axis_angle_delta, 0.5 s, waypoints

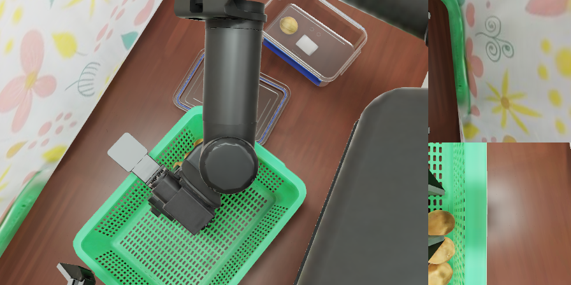R 291 3 36, 26 -7 -96, -24 -97 0, 47. L 362 228 222, 81 -12 -57, -14 -99 0, 107. Camera 176 39 840, 10 -19 -98, -89 -45 0

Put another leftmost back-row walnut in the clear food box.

right position: 0.3 0.1 -1.4; rotation: 0.02 1.00 0.02 0.5; gripper: 1.1
